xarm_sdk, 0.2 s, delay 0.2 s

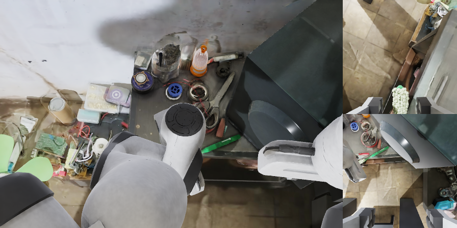R 344 -245 352, -1 0 -100, -1 -100 0, 56. L 433 -24 33, 0 1 -100, 87 48 1, 36. Camera 189 -31 959, 36 4 -93, 11 -99 0
right.set_servo_cartesian([344.5, -244.7, 351.9, 179.9, 0.5, -0.4])
right.set_gripper_position(610)
left.set_servo_cartesian([433.0, -24.1, 32.7, 179.6, -0.5, 119.0])
left.set_gripper_position(394)

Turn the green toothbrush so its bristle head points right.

right.set_gripper_position(614)
left.set_servo_cartesian([433.9, -25.0, 15.5, 180.0, -0.2, 117.3])
left.set_gripper_position(419)
